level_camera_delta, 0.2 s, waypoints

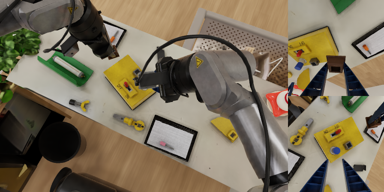R 32 633 235, -44 87 20, -16 -29 94, 31. L -107 641 351, 23 97 4, -36 5 93, 33. Camera 758, 0 96 29, 100 0 0

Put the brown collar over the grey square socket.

R516504497492534529501 L553505466504481501467
